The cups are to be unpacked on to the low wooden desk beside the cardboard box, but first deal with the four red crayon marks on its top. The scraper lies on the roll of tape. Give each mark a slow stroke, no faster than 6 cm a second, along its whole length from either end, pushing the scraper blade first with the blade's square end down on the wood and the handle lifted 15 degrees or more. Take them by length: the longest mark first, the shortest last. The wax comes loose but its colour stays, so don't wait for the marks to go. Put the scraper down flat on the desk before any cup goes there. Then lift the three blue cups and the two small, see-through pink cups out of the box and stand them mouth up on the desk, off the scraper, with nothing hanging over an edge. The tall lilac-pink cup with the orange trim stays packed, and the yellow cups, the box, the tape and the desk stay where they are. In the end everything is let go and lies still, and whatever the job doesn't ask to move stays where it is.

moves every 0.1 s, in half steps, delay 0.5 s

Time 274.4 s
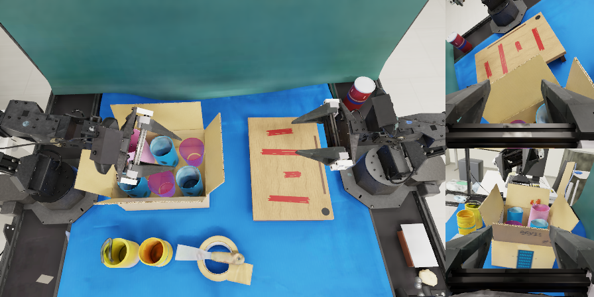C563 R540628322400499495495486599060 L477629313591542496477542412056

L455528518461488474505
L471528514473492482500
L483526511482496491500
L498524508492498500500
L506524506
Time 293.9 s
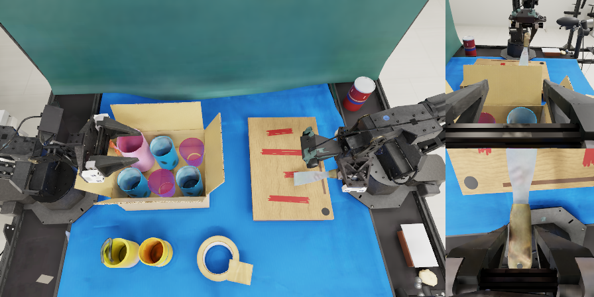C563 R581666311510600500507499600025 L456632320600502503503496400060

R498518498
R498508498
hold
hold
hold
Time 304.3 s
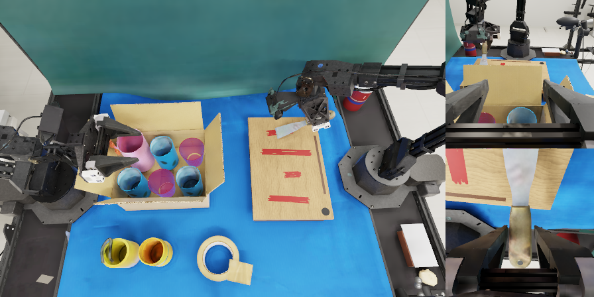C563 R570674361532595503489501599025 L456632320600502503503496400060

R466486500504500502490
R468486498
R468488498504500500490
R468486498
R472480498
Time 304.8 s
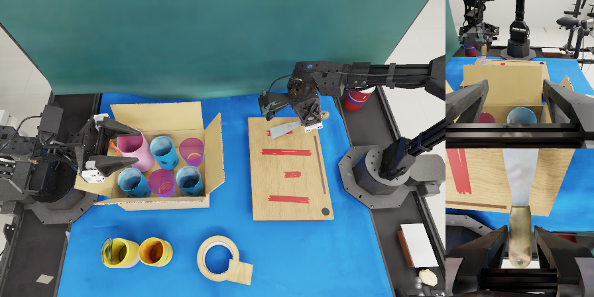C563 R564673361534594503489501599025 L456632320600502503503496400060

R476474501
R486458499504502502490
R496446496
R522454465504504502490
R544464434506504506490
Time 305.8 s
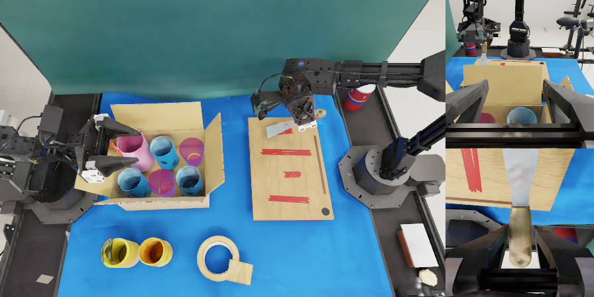C563 R562667357538593503491501600025 L456632320600502503503496400060

R573510408500504502490
R547524444
R522536473
R504532492
R500524498
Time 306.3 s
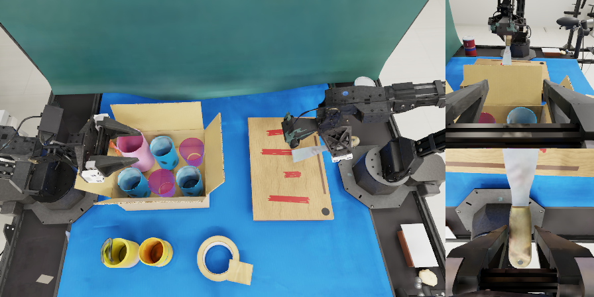C563 R582667331537593502496499600025 L456632320600502503503496400060

R498512498
R498504498
hold
hold
R492500498
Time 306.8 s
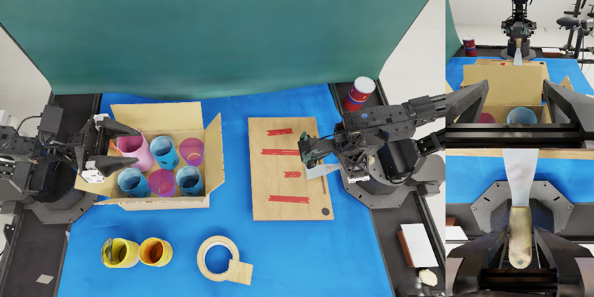C563 R588672324536593501497500600025 L456632320600502503503496400060

R482500497
R476500497
R472498498500500500490
R468494498
R468492498
R468492498500500500490
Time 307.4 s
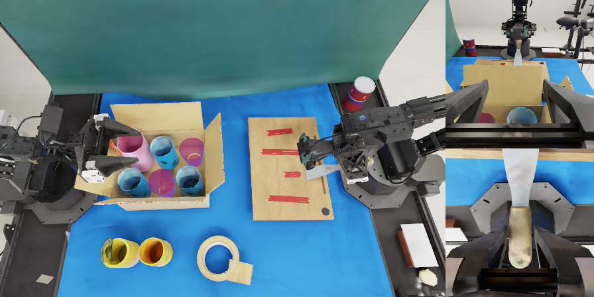C563 R588674324537593501497500600025 L456632320600502503503496400060

R468492498
R468492498
R470492498500500500490
R468490498
R468490500502500500490
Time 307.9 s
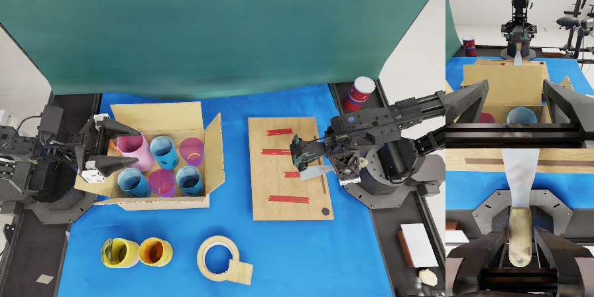C563 R584674324539592501497500600025 L456632320600502503503496400060

R468490498
R470490498500500500490
R470490498500500500490
R470490500
R468490498500500500490
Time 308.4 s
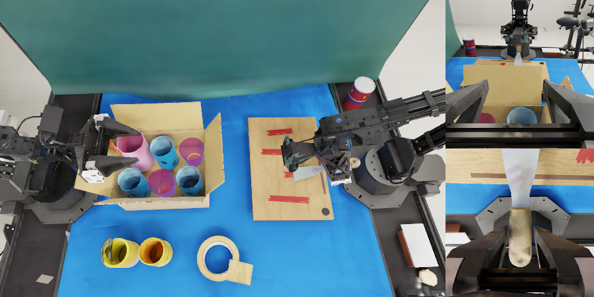C563 R579674324541591501497500600025 L456632320600502503503496400060

R468490498
R470490500500500500490
R470490500
R478492501
R484492501
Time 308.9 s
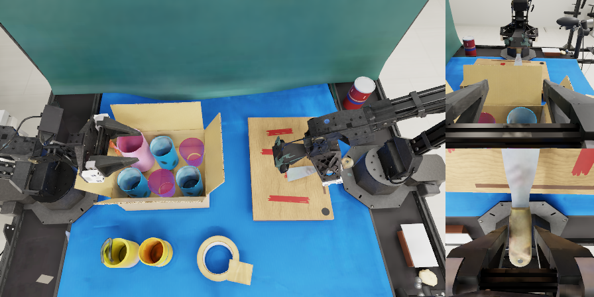C563 R574674323544590502497500600025 L456632320600502503503496400060

R488492501
R492490502
R492492502
R492492502
R492492502
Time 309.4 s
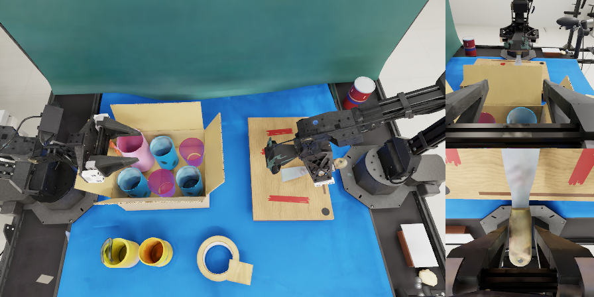C563 R570673323546589502497499600025 L456632320600502503503496400060

R494494502
hold
hold
hold
hold
R500486500502502500490
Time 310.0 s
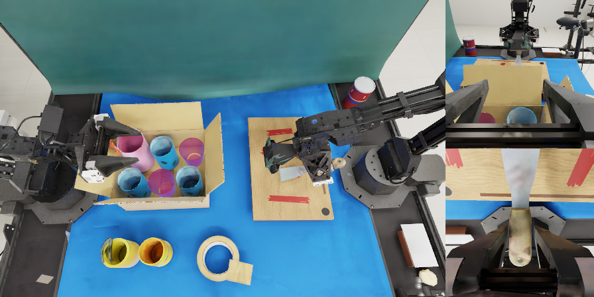C563 R569673323545589502497500600025 L456632320600502503503496400060

R502474502502504500490
R502478506506524506490
R501488512511544511490
R499502518513562515490
R501514520515572517490
R505522520517574517490
R505526518515572517490
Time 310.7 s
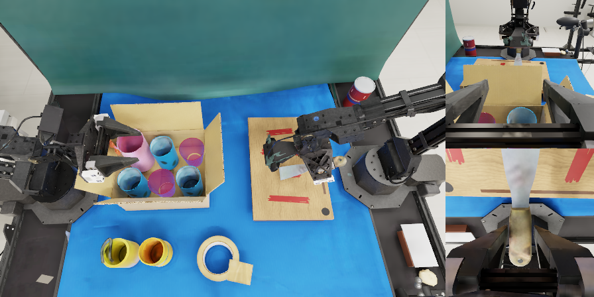C563 R569670324544590501499499600025 L456632320600502503503496400060

R507526518515570517490
R507528518515572515490
R505528520515572515490
R507528520515572515490
R507530522517574517490
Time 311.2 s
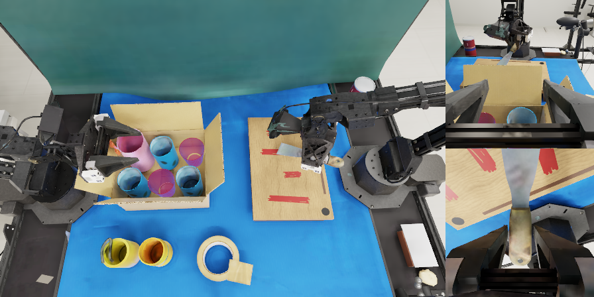C563 R568670328529595493548491587025 L456632320600502503503496400060

R507534524517578517490
R505538520515564515490
R507542516511550511490
R508550508506526504490
R508556504504512500490
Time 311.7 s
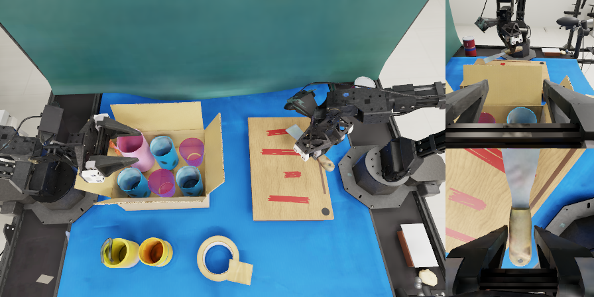C563 R567674333509599494591495540025 L456632320600502503503496400060

R510550503502506496490
R510542499500502494490
R510528499500502494490
R510520497
R510516497
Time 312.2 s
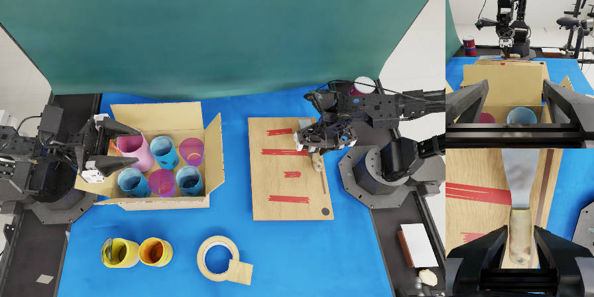C563 R567682337497600500600503508025 L456632320600502503503496400060

R510516497498500494490
R510514499
R510514497
R508510496
R504506498
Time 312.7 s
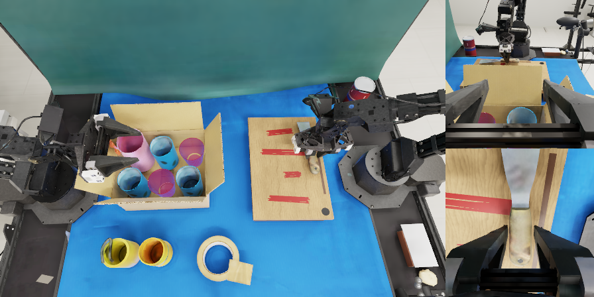C563 R567685337497600501600503506025 L456632320600502503503496400060

hold
hold
hold
hold
R502500500500500500522
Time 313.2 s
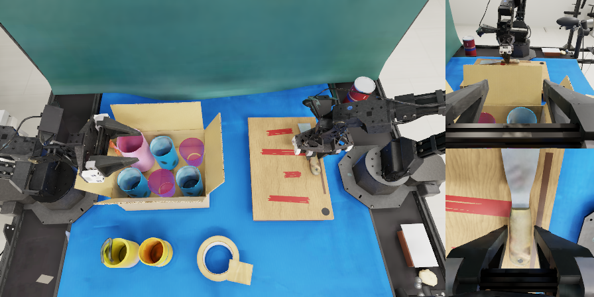C563 R568687337499600500600501506025 L456632320600502503503496400060

R500500500500500500522
R502500500500500498517
hold
hold
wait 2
R498482500 L500506498496500504500
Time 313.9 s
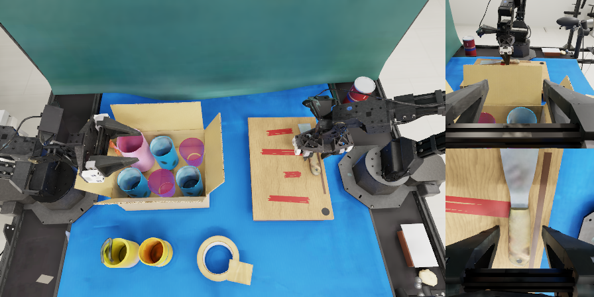C563 R568687337499600500600501506044 L456632320600502503503496400060

R498464500 L502512498492500508500
R500438508502502504500 L504528496481500517500
R505424514502506504500 L508538492473500525500
R528430536504512504500 L513546489462498532493
R549442555506520502500 L515550487458496538493
R564450570506526502508 L513554485456492540492
R572454576508528502508 L511552485456490540495
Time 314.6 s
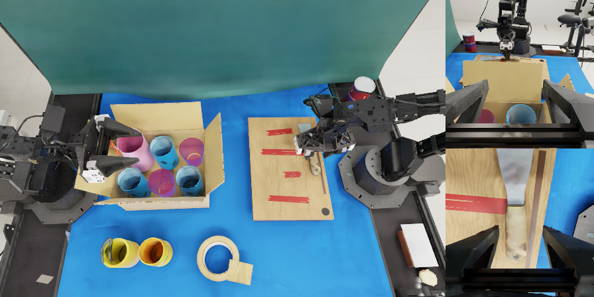C563 R569683337501600500600499506045 L456635320600507503504491401060

R576454580508528502508 L507548486460486540493
R578454580508528502500 L507548486462486542495
R576454580508528502505 L504548494478484545494
R574456576508528500500 L504550506487480549500
R555466559508522500500 L503544524503476550494
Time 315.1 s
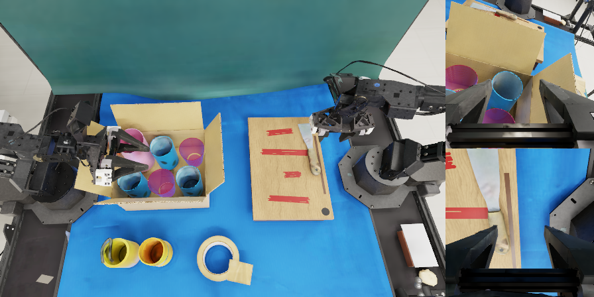C563 R581671348501600503600499492052 L459648318593536501516460410050

R538474542506514500500 L502540538513474551495
R517482523504506500500 L505528552520468545494
R505488514 L507518560524464539500
R501492510 L510506569530460532494
R500492508 L516496573535458526495
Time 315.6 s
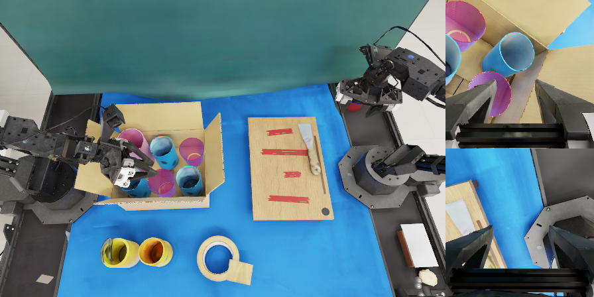C563 R596664362503600507596499473058 L459660318576564503543453423041

R500492508 L520482567535462516494
R500494508 L519478559536466510500
R498494506 L516476541526476503500
R500496504 L512478529520484501500
L507482514512492499500
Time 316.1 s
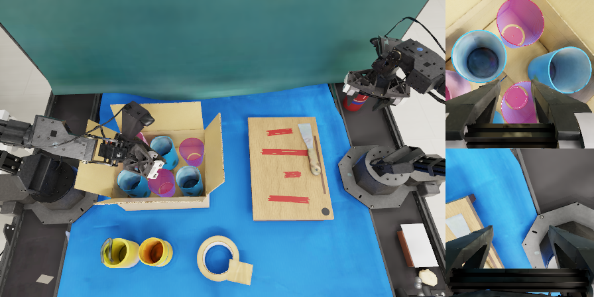C563 R600662366503600508595499469058 L460667331546583532576482437032

L504484506506498498500
L502486502
L502486502
L502488502
L502488502
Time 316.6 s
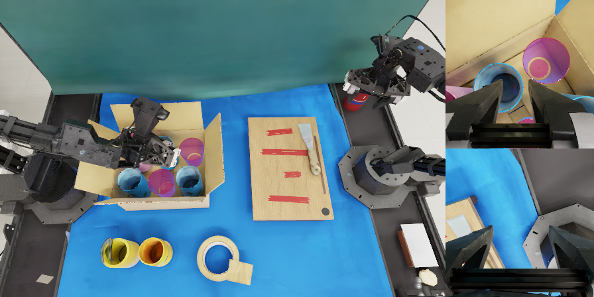C563 R600661366503600509595500469058 L463666340531578555588498453027

L502488502
L500490502
L500492500
L500494500
hold
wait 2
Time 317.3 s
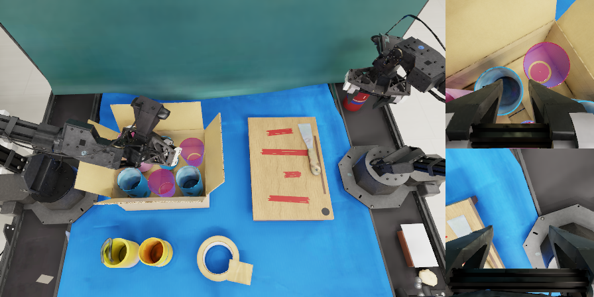C563 R600661367503600509595500469058 L464665341531577556589498454027

hold
L504516496
L506532492
L506558494
L502576496
L494580500
L492574502
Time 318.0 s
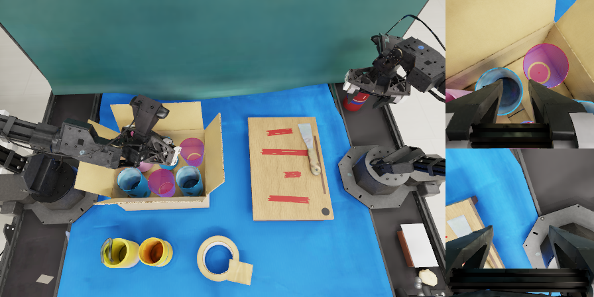C563 R600661367503600509595500469058 L464664341532576556589498454027

L490556499
L490540499
L488528501
L488520501
L488518501502498504473
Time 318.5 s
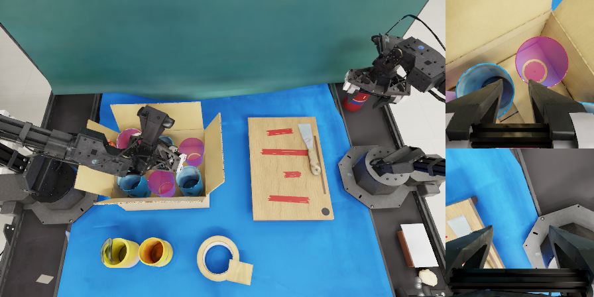C563 R600661367503600509595500469058 L466674340533576556588496454027

L488518503502498506473
L486516501500498506487
L488516501500498506495
L488516501500498506495
L488516499500498504495
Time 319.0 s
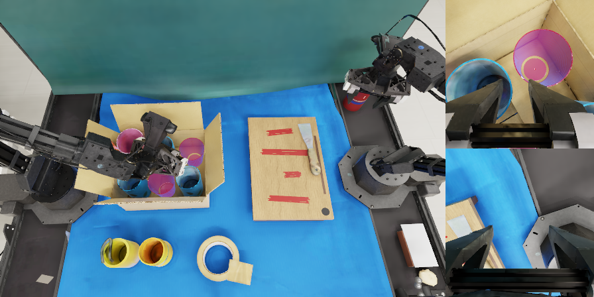C563 R600661367503600509595500469058 L467678340534576556588496453021

L488500499
L488484501
L490452501
L498424502
L506388498
L506368498
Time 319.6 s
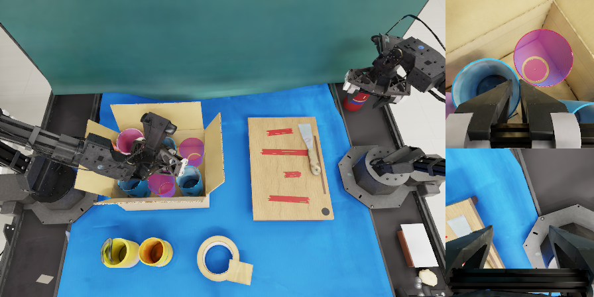C563 R600661367503600509595500469058 L467678340533575557588497453006

L504366498
L504374498496498496495
L504404500498498496495
L504430500
L504460500
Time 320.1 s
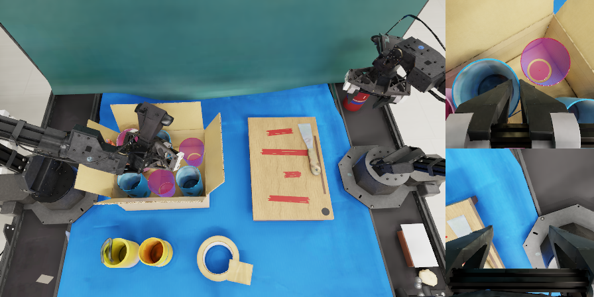C563 R600661367503600509595500469058 L465663340530576557588500453006

L504474500498500494495
L504484500
L504484500
L506486502
L506486502
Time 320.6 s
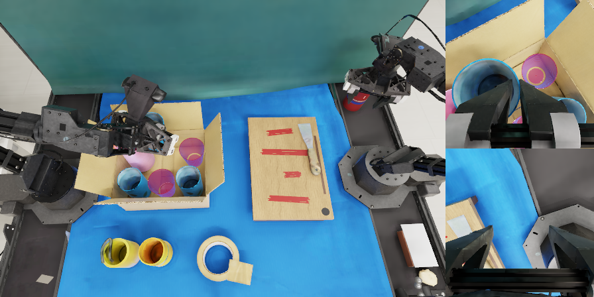C563 R600661367503600509595500469058 L465646340529577557589500454006

L504488500
L502492500
L500496502
hold
hold
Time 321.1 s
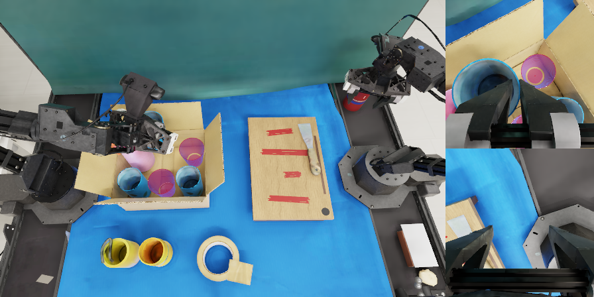C563 R600661367503600509595500469058 L465645340530577557589499454006

hold
L510490497500506500495
L522482495500514500495
L549460487500534500495
L571444480500548500495
L592430475498560500495
L604424470498568500495
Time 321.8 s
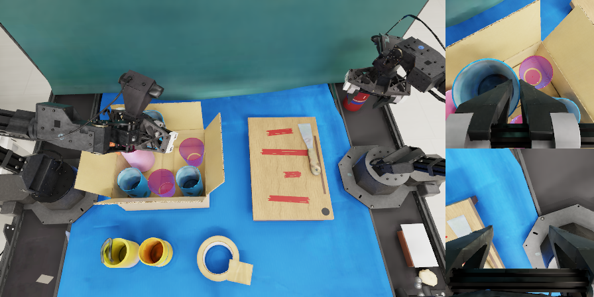C563 R600661367503600509595500469058 L465643340532576556588498453006

L616434466498570498495
L622444461496568498495
L633470457494566500495
L639488458494564500495
L641512458494552498496
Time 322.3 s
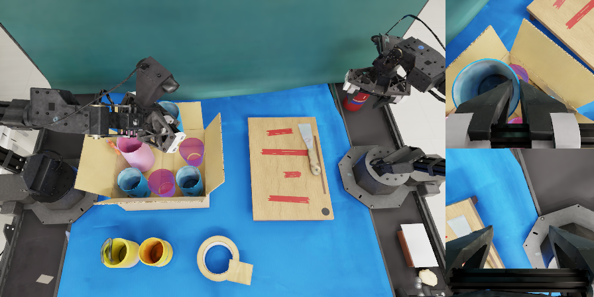C563 R600661367503600509595500469058 L481629334551576540562500421006

L637530457494540498496
L629556457494524498496
L623572457494512498496
L616582458496504498496
L615582450
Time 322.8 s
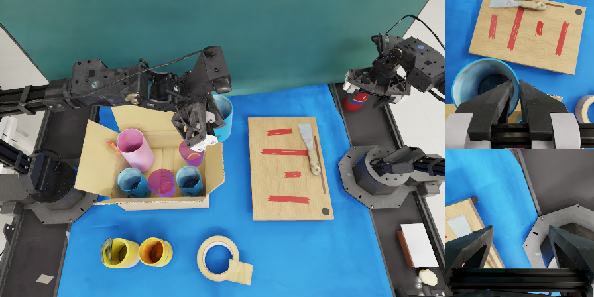C563 R600661367503600509595500469058 L510623326563577509514501401005

L613582446
L613580450
L588574463
L564568471
L537552482
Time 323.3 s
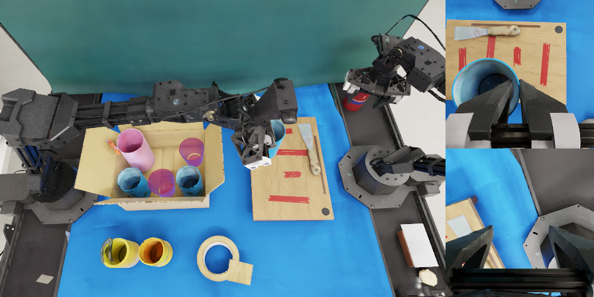C563 R600661367503600509595500469058 L537640319563578502504499400005

L521538487
L509520488
L503516486
L499510488
L499502488
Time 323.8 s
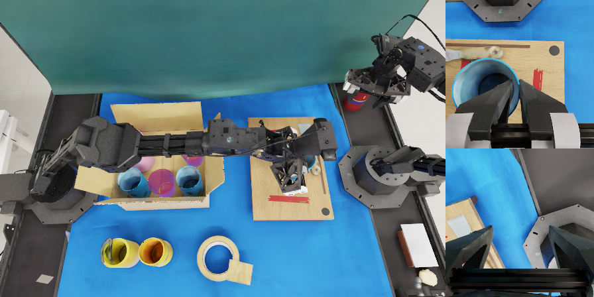C563 R600661367503600509595500469058 L554659314563578502503500400005

L497496490
L497496488
L497494490
L497494490
L497496488
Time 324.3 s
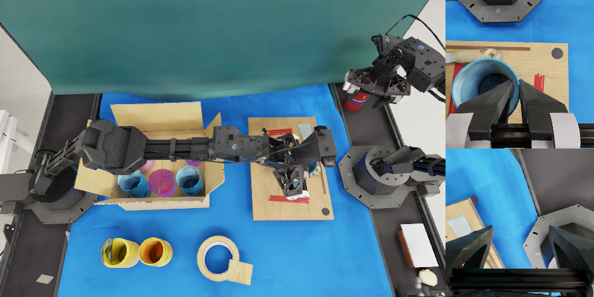C563 R600661367503600509595500469058 L556664314564577502503500400005

L497494490
L499492490
L499494490
L498494492
L498496492
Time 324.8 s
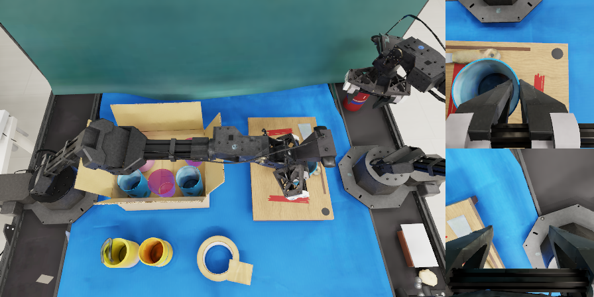C563 R600661367503600509595500469058 L557664314564577502503499400005

L498496492
L500494494
L500496500
L500498504
L502494504
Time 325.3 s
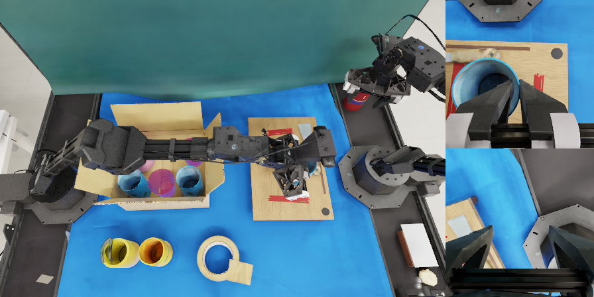C563 R600661367503600509595500469059 L556664313564577501504499400005

L502496504
L500496504
L502498506
L502496506
L502496504
L502496506
L500496504
L502496504500500498518
L502496504500500498518
L500500504500500500513
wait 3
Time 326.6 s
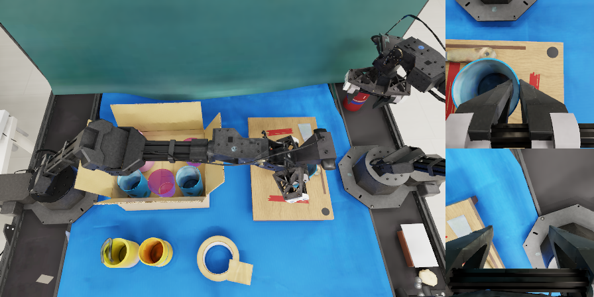C563 R600661367503600509595500469059 L556664312564577501503498400009

hold
L494482502500502504500
L486466499502504506500
L470438502502506508500
L456424508501506510500
L419428518500504506500
L390450528
